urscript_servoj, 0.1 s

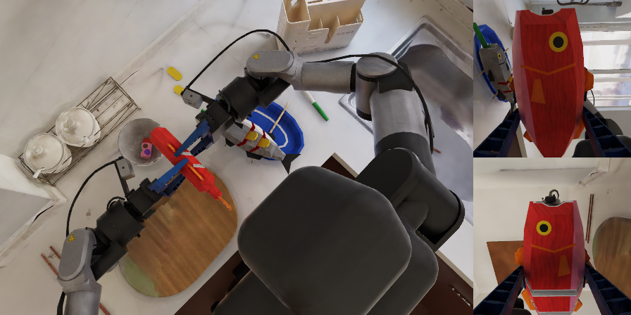R joints -42 -54 54 -80 14 -58 65, 360 -9 385, 0 100 0, 0 0 -100, 77. L joints -42 55 -59 -87 -8 -55 -59, 336 2 385, 0 -100 0, 0 0 100, 77. Camera 141 30 1240, 15 -15 -98, -70 -71 0
servoj([-0.7384, -0.9473, 0.9447, -1.3951, 0.2447, -1.0171, 1.1422]) # right
rq_move(60) # right
servoj([-0.7354, 0.9620, -1.0379, -1.5113, -0.1401, -0.9522, -1.0341]) # left
rq_move(61) # left

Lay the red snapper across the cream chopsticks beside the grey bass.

servoj([-0.7405, -0.9467, 0.9463, -1.3941, 0.2451, -1.0197, 1.1446]) # right
rq_move(162) # right
servoj([-0.7354, 0.9620, -1.0379, -1.5119, -0.1412, -0.9523, -1.0329]) # left
rq_move(10) # left
